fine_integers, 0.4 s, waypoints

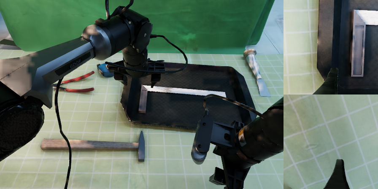R 187 -149 101, 11 12 -99, 94 -33 7, 60. L 424 31 122, 30 -8 -95, -7 -100 6, 69. Camera 13 24 528, 66 0 -75, 2 -100 2
18743,-14862,10109,-25212,-17992,-2573,5972,42412,3058,12173,30368,-948,4701,6851

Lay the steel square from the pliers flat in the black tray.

18754,-14839,10160,-25234,-17946,-2559,5988,42415,2858,11973,30443,-990,4671,7008
